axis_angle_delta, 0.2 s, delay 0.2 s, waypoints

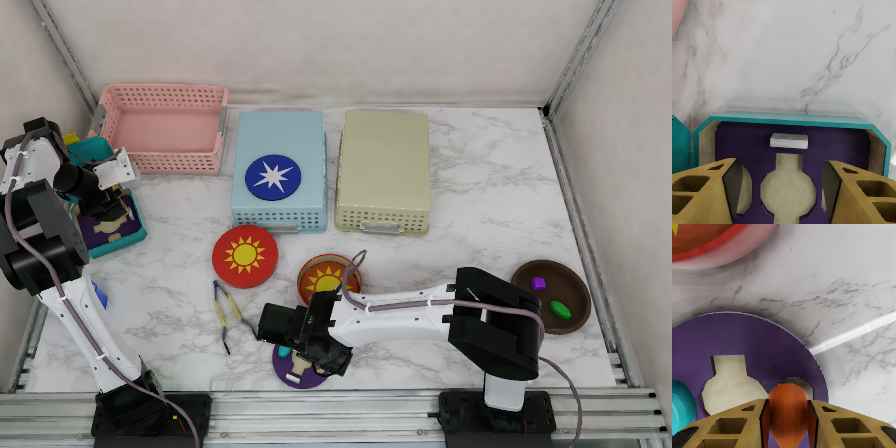R 103 3 37, 15 0 -99, -43 -90 -6, 21. L 419 432 69, 23 -31 -92, -89 -44 -8, 42. Camera -170 -2 969, 51 -2 -86, -1 -100 1

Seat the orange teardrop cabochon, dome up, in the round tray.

right position: -0.6 -0.1 -1.0; rotation: -0.11 0.82 0.57 3.1; gripper: 0.0
left position: 0.0 0.0 0.0; rotation: 0.54 -0.46 -0.70 0.5; gripper: 4.2
